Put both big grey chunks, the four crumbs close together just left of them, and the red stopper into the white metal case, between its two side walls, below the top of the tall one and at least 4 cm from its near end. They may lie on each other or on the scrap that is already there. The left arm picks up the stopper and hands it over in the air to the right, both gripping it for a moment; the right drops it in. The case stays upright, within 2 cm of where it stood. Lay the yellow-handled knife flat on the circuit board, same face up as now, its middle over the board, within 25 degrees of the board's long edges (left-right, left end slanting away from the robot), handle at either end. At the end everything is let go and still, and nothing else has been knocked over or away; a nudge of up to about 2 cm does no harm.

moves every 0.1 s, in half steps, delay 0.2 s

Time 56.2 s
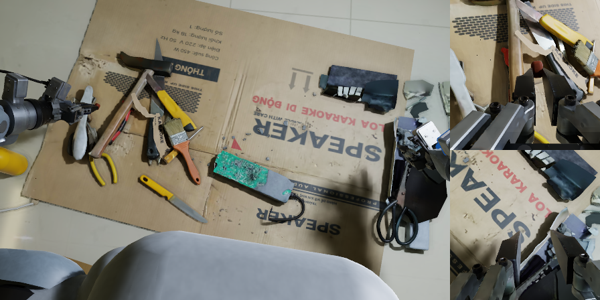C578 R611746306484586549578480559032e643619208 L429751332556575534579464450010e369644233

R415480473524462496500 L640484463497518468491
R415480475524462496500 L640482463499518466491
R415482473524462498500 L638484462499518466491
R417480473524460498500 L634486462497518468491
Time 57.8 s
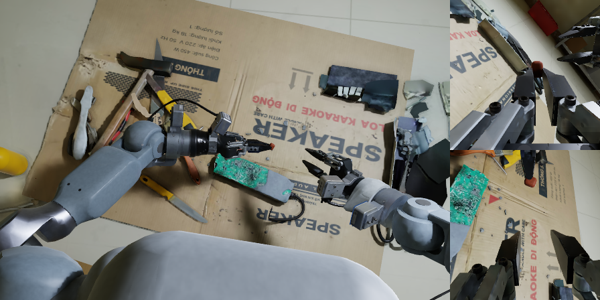C578 R550739299444558559513435575032e642629215 L539742304599514498510425435010e411692241

R498502502 L535506501
L513508504
L504504501
L498504502
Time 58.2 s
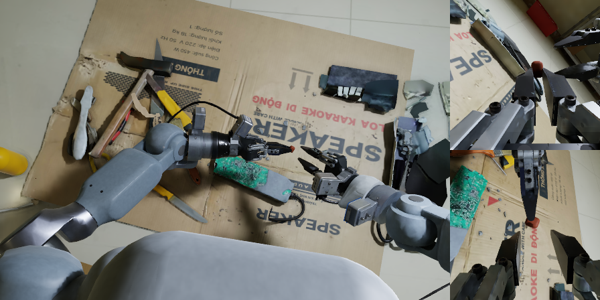C578 R549740300444558559513435575032e641630217 L546743303599515498510425435010e417695241

L496504501
L496504501
L498502500
hold
L498502500
L498502500
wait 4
R493508507
R488516512
R484522515
R486522514
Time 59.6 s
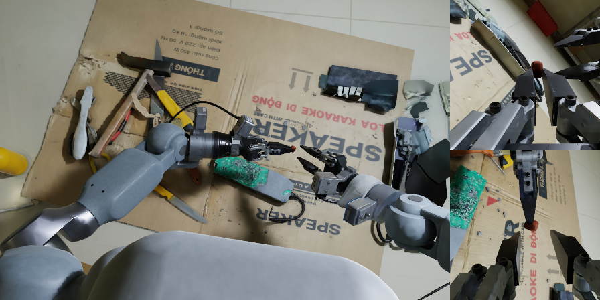C578 R548741301444557560513435575032e641632219 L547743304599515498510425435010e418695242

R488516514
R492512511
R497508507500500498478
R498506502500500498478
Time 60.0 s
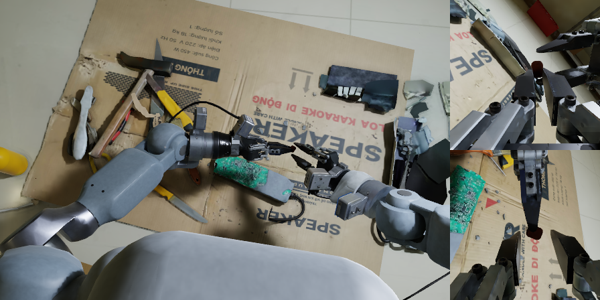C578 R545744303444558560513435575032e640635223 L547743304599515498510425435010e418695242

R498502500500500500483
R498500502500500500494
R498500502500500500494
R498500502500500500494
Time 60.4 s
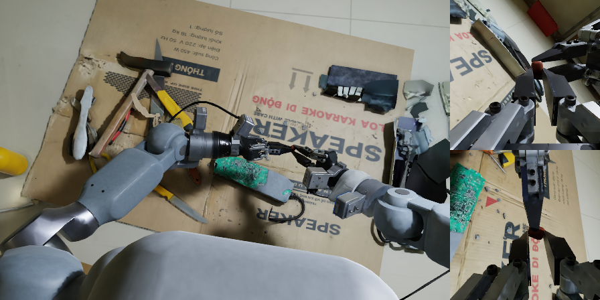C578 R545745304445558559513435575016e640635223 L547743304599515498510425435010e418695242

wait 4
L500500500500500500515
L500500500500500500515
L500500500500500500513
hold
hold
hold
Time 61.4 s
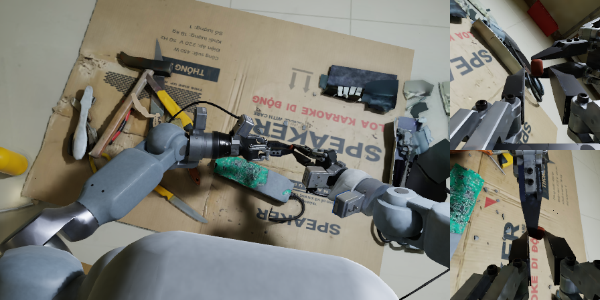C578 R545744304444558560513435575016e640635223 L547743304599515498510425435023e417695242

hold
R515492490500500500485 L482498499
R527482481 L464496500
R564482480498502500490 L429496499498498502500
R590486481496506503490 L406494495497494505500
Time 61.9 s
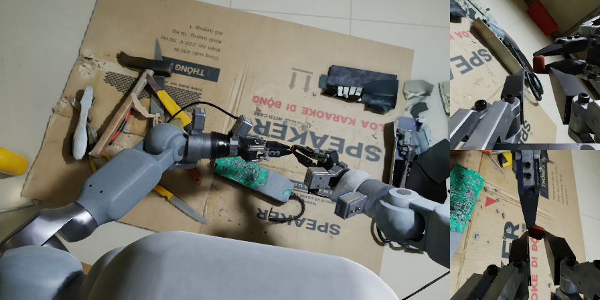C578 R547743303445558560513435575016e640634221 L544743303599515498510425435024e415694240

R615504498486526502490 L397502488484480515500
R617518507477542506490 L404506483474468525500
R600518514473546506490 L421504472470464527517
R592520516471548507490 L433502474470462527517
